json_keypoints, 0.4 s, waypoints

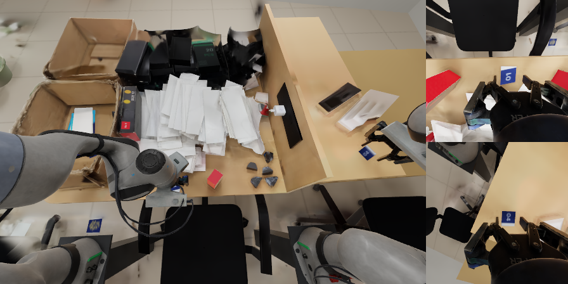R 310 -603 244, -2 0 -100, 87 50 -2, 61. L 260 118 26, 0 1 -100, 0 100 1, 74. Camera 124 -26 793, 40 -4 -92, -4 -100 3
{"right": {"points": [313.1, -603.4, 363.7, 275.4, -623.0, 244.4, 345.4, -582.6, 243.0]}, "left": {"points": [259.7, 117.7, 146.1, 259.4, 165.3, 26.4, 259.8, 71.7, 25.8]}}

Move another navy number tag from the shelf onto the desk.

{"right": {"points": [315.6, -606.3, 352.5, 279.1, -624.1, 233.3, 344.9, -586.1, 231.7]}, "left": {"points": [259.9, 115.9, 145.0, 259.1, 163.2, 25.2, 259.0, 69.6, 24.8]}}
